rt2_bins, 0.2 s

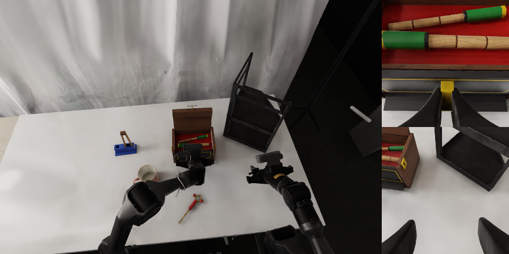R 229 -259 245, 71 10 -69, 15 -99 2, 63. L 378 -22 76, 69 -2 -72, -4 -100 -1, 12. Camera -121 25 1057, 56 -4 -82, -9 -100 -1

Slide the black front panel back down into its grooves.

0 128 128 128 128 128 128 91 128 128 124 128 128 128 255
